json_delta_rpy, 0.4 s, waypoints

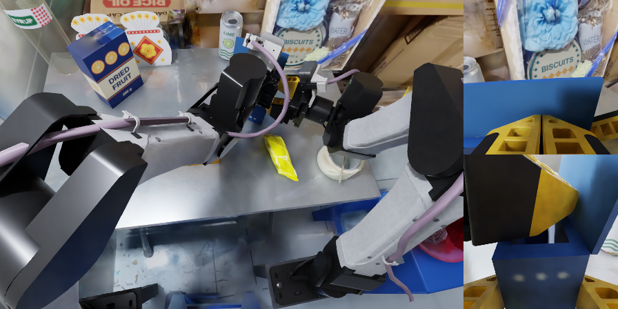R 396 -199 110, 58 81 -8, 81 -59 0, 47. L 429 -176 162, 80 -56 -19, -58 -82 0, 0. Camera 59 -8 551, 40 -15 -91, -16 -98 9

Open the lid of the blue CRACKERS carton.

{"right": {"position": {"x": -0.1, "y": 0.3, "z": 0.1}, "rotation": {"roll": 0.0, "pitch": 0.1, "yaw": 0.0}, "grip": 0.39}, "left": {"position": {"x": 15.5, "y": -4.0, "z": 13.4}, "rotation": {"roll": -0.8, "pitch": -1.7, "yaw": 1.0}}}
